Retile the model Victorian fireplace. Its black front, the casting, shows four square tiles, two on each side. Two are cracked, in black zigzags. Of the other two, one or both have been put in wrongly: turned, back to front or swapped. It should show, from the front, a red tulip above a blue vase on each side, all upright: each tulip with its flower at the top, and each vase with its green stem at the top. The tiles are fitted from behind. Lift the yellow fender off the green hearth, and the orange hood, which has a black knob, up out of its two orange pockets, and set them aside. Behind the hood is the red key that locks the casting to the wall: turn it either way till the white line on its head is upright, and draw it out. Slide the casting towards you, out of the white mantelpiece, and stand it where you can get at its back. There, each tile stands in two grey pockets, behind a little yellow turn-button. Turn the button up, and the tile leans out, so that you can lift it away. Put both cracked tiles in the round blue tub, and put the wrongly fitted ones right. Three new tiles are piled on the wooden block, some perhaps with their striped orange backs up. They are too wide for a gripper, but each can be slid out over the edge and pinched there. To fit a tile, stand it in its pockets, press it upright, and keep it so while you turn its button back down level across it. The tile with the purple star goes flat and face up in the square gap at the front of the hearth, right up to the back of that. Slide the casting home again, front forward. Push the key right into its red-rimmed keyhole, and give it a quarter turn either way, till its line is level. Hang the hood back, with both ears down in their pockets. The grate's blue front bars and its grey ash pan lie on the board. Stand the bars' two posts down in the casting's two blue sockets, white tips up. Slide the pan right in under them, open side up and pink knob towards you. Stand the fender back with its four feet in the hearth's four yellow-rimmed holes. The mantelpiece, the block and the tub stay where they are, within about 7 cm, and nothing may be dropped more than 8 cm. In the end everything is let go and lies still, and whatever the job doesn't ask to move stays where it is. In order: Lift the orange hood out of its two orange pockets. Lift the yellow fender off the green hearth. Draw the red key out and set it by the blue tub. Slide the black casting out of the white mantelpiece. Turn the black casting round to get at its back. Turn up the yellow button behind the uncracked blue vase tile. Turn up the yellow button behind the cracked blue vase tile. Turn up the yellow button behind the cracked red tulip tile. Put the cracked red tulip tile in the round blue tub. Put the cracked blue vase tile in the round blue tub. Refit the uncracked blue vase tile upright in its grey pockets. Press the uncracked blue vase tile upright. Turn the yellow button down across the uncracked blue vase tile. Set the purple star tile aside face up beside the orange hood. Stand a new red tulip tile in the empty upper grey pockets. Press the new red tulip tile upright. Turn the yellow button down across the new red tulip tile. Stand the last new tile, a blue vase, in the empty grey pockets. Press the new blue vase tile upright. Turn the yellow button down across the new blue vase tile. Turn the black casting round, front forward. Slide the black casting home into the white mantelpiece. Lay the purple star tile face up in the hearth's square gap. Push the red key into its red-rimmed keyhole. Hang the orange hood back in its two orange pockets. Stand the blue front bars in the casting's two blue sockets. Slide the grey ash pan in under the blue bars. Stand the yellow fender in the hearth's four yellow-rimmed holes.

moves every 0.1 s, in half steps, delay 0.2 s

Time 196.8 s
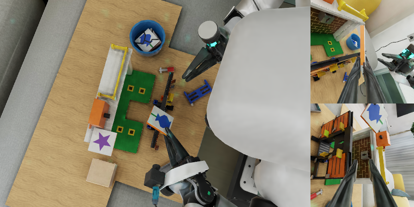C580 R521690299427526437456411514017e580657350 L508684271463521590549422539006e559691210

R499498498499500503500 L507506506503498488495
L506506504504500490495
R501498497501500502500 L505504502504500490495
R501500497502500504500 L505504502504500490495
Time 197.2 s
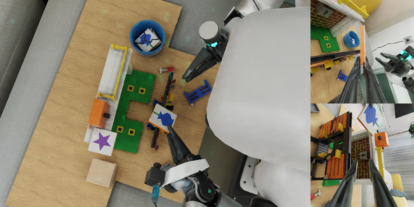C580 R521689299427524436458410514017e580657350 L509686272464522591542417536006e560690211

R501500497 L503504503503500492495
R500500500 L503504503502498495495
L503504503501498493495
R500498500499500503500 L503506503503500492495e496498491
